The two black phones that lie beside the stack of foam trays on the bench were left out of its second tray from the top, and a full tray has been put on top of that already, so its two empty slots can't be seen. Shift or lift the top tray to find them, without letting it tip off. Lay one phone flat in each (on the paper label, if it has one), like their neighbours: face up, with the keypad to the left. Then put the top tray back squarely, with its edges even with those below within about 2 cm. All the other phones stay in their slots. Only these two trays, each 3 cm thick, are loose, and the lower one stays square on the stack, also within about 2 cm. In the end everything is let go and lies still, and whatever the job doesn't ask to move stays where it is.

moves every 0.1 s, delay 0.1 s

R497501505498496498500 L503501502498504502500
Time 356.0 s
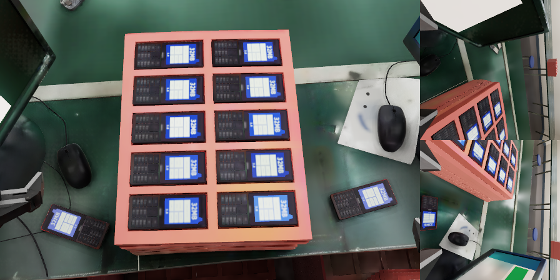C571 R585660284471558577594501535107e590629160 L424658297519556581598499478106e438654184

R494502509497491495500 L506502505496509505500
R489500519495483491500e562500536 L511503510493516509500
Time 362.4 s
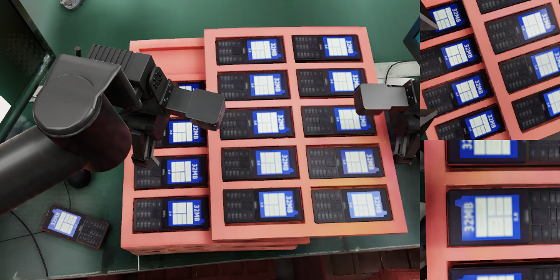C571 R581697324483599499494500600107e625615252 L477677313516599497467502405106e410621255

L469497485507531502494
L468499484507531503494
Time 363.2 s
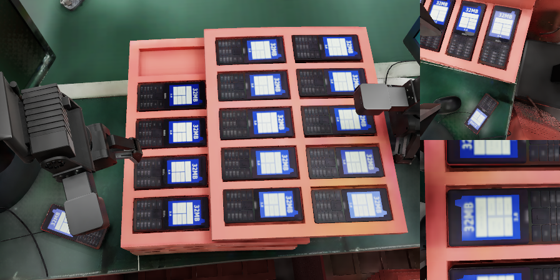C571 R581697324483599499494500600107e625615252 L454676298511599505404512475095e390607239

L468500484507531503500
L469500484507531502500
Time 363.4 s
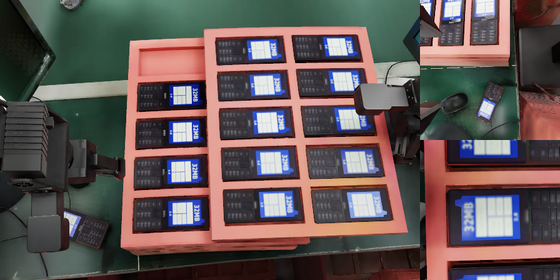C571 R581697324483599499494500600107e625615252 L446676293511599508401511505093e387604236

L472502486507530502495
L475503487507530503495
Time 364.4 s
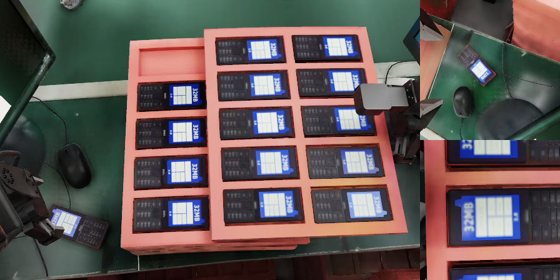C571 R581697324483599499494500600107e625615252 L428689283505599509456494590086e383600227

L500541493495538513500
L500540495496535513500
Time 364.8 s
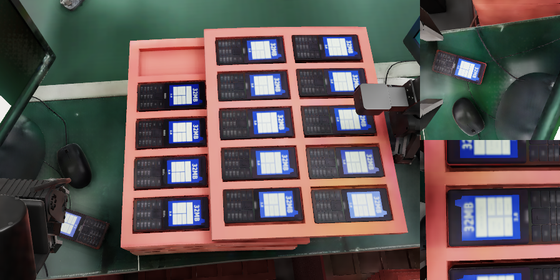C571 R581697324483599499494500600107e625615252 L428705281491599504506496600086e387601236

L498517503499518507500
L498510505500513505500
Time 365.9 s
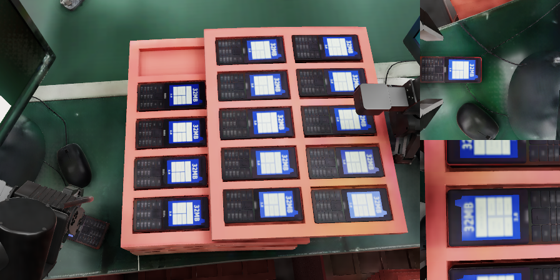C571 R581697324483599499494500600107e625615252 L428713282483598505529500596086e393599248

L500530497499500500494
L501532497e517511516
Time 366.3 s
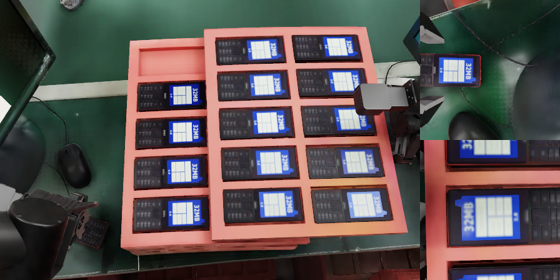C571 R581697324483599499494500600107e625615252 L428725281483598505528500596079e398604253

L500510500500501500464
L501504497499500500464
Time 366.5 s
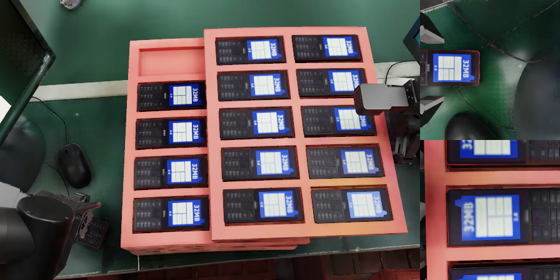C571 R581697324483599499494500600107e625615252 L427727282483598505529500596074e399604254

L501501499500500500475
L500501499500500500490
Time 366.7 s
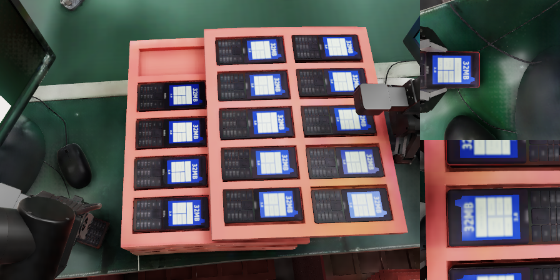C571 R581697324483599499494500600107e625615252 L428728281483598505529500596055e399605254

L500501499500500499490
L501501499500500499490
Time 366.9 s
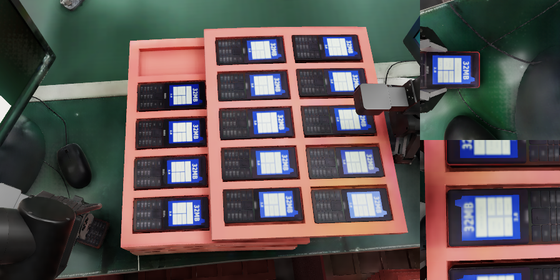C571 R581697324483599499494500600107e625615252 L428728281483598505529500596055e399605254

L500490499e501488505
L500479499e500478508
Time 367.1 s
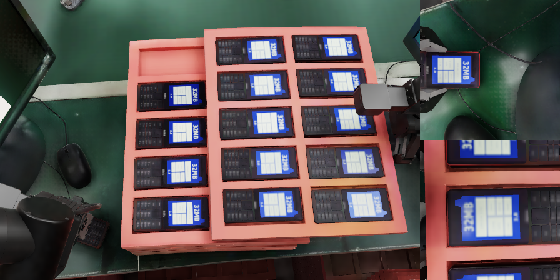C571 R581697324483599499494500600107e625615252 L428727281484599505529500596055e399604254

L501465504502491497490
L501458506503482494490
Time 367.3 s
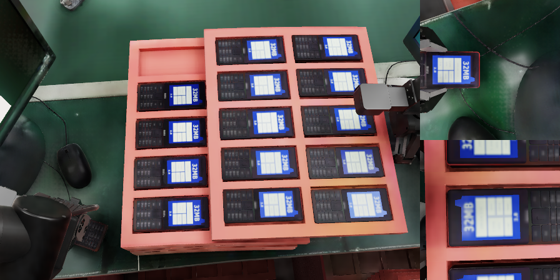C571 R581697324483599499494500600107e625615252 L428723280484599504526501597055e398600255

L500455505503475491490
L501455506504470490490
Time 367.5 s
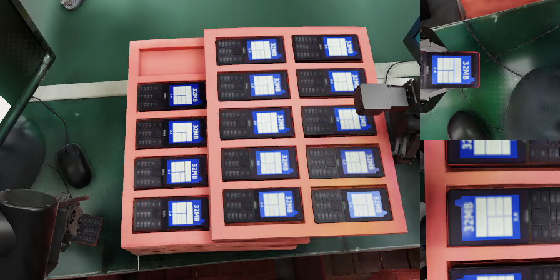C571 R581697324483599499494500600107e625615252 L428714279488599503511499599054e394596250

L501455507505469490490
L502455506505470489490
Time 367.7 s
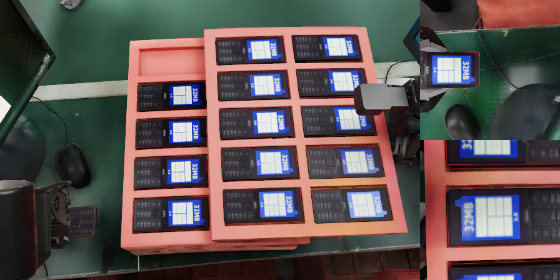C571 R581697324483599499494500600107e625615252 L428705280494600503488496599054e389594243

L501457506504470489490
L501458507504470490490
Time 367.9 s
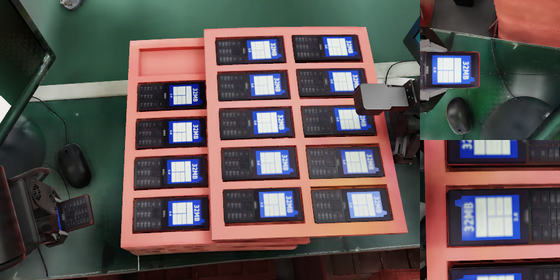C571 R581697324483599499494500600107e625615252 L429697280501600505466496594054e385592236

L503462512505470490490
L504467515505470490490
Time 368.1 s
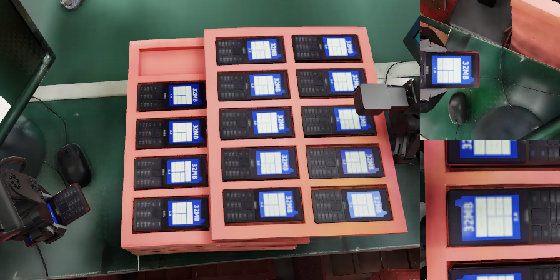C571 R581697324483599499494500600107e625615252 L430689281507599508445497584054e383591231

L505473519502469492490
L507477523500469494490
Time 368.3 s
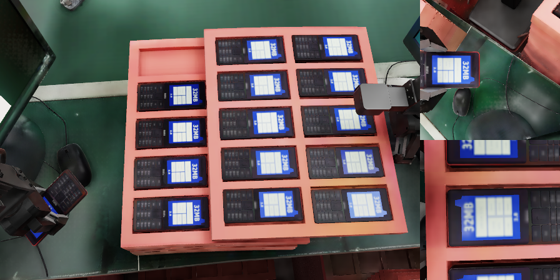C571 R581697324483599499494500600107e625615252 L431682283512599512428500569054e382590229

L511482529498469497490
L514487531496469498490
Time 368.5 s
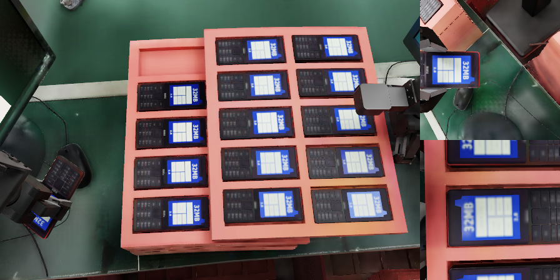C571 R581697324483599499494500600107e625615252 L433678288512598514414504550055e382589231

L518493536496470498490
L519498537495470498490
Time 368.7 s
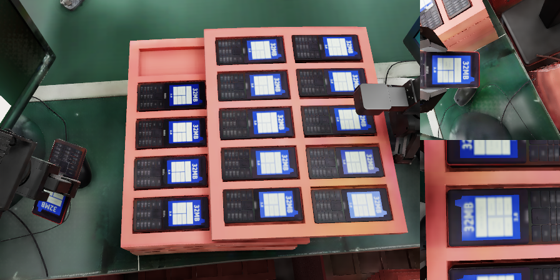C571 R581697324483599499494500600107e625615252 L437675296511599513403508523055e385590237

L521500537494469497490
L521501538495469497490e517514524
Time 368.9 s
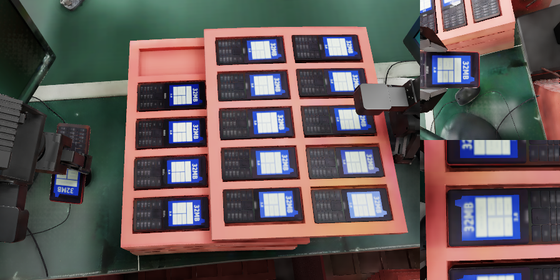C571 R581697324483599499494500600107e625615252 L440675302510599512401510505055e387591242

L521502537495470498490e518517523
L524503536494470497490
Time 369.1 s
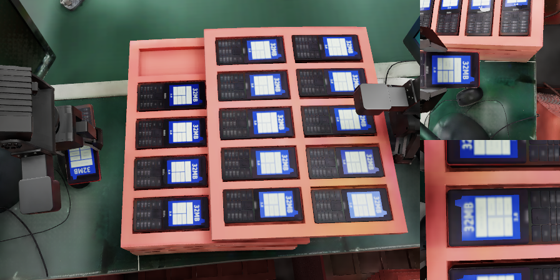C571 R581697324483599499494500600107e625615252 L444675310509599510402511481055e391593247

L525503536494469497490
L525501537494469497490
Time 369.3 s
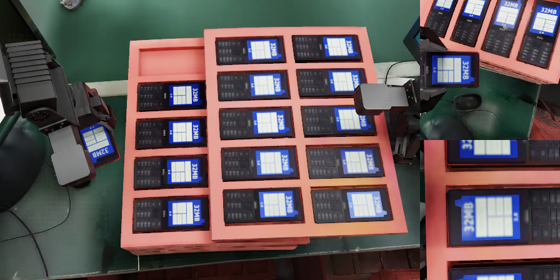C571 R581697324483599499494500600107e625615252 L448675318510599508410512459055e395596252

L525501536494470497490
L525501537495470498490
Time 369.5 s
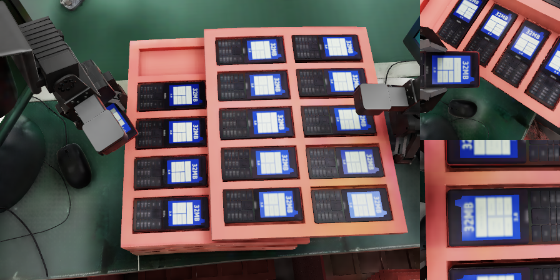C571 R581697324483599499494500600107e625615252 L453676326510599506422512438055e400598257

L525501537495470498490
L526500537495470497490e538516522
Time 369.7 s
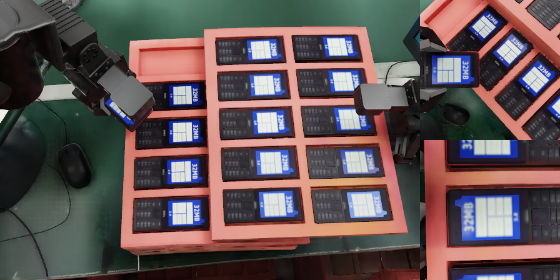C571 R581697324483599499494500600107e625615252 L457676334511599504439510422055e406601262

L526500537495469497490e543515522
L527501536494469496490
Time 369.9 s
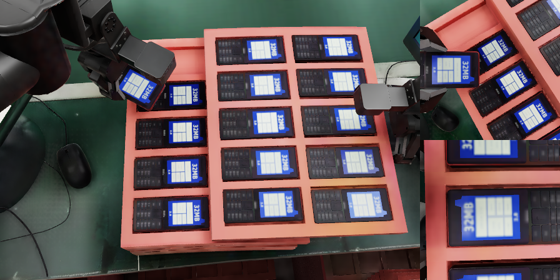C571 R581697324483599499494500600107e625615252 L462676344512599503465507407055e416604268

L525501532494472497490
L523501530495473497490
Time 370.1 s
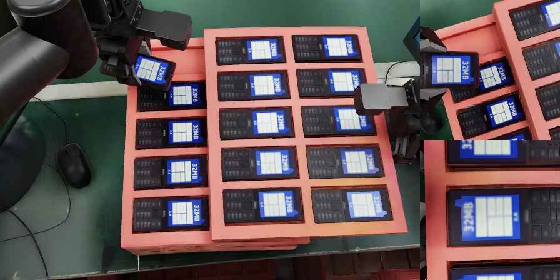C571 R581697324483599499494500600107e625615252 L466677349514599501480504402055e424605272

L521506523497481499490
L519510517499489500490
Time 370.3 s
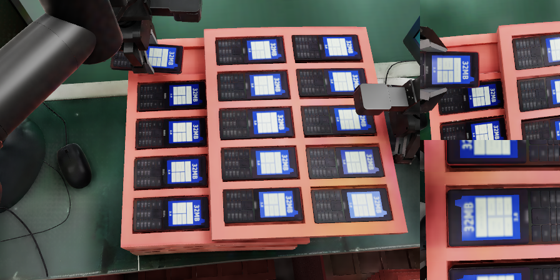C571 R581697324483599499494500600107e625615252 L469678355515599500498501400055e434606275

L515513508500495501490
L512515502
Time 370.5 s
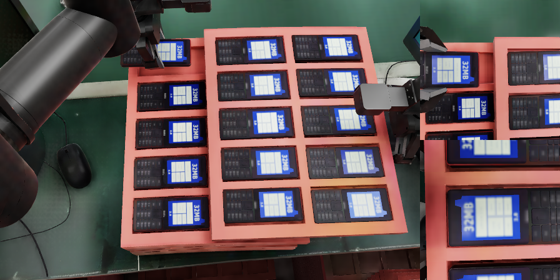C571 R581697324483599499494500600107e625615252 L473680358515599501504500400055e443606277

L506510500
L501504500
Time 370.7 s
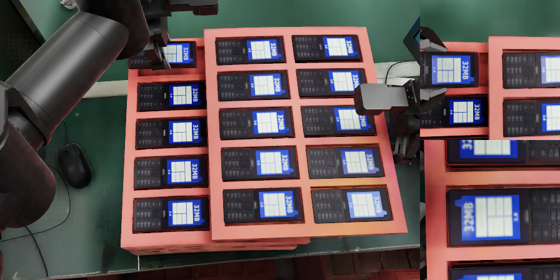C571 R581697324483599499494500600107e625615252 L475683358514599501505500400055e446607277

hold
hold
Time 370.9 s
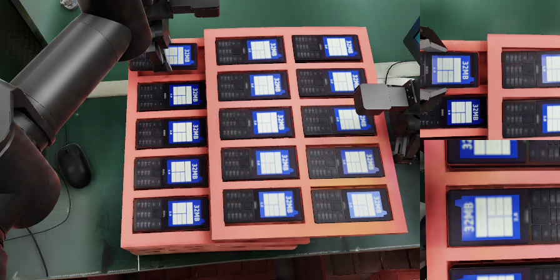C571 R581697324483599499494500600107e625615252 L475684358514599501505500400055e447607277

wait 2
L504502501
L508504501
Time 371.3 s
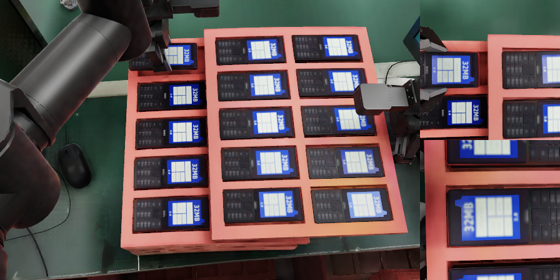C571 R581697324483599499494500600107e625615252 L475684358514599501505500400055e448607277

L508506500
L503508500e516501499
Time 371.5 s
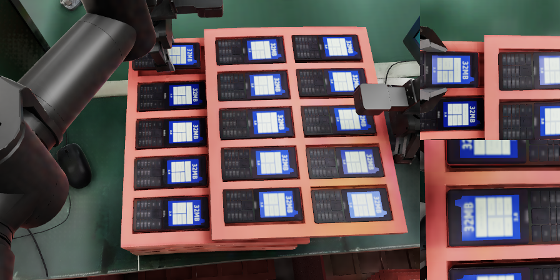C571 R581697324483599499494500600107e625615252 L477684358514599501505501400055e450607277

L502506500e513501500
L505503500e511500500
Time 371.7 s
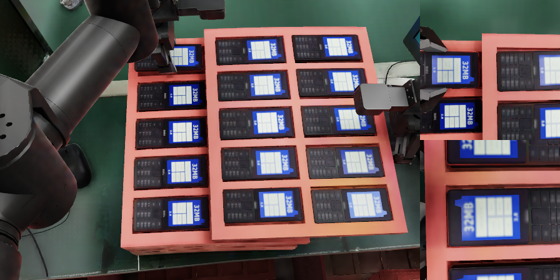C571 R581697324483599499494500600107e625615252 L477686359514599501505501400055e453607277

L505503500500500498490
L502504500500500496490
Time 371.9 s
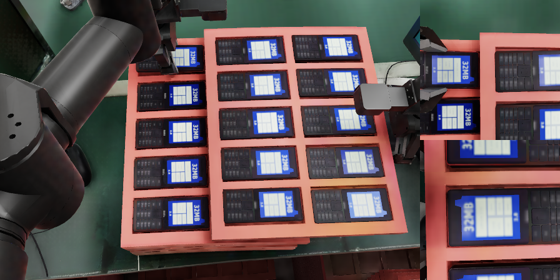C571 R581697324483599499494500600107e625615252 L479686359514599501505501400055e454608277

L499503499
L498501499
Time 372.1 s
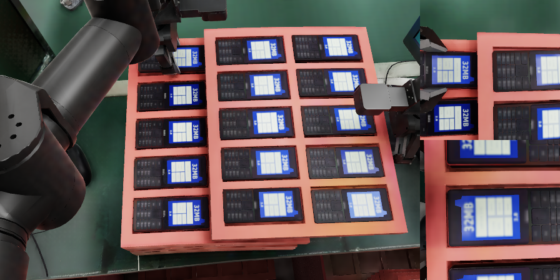C571 R581697324483599499494500600107e625615252 L479687359517599502505501400055e454608277

hold
hold
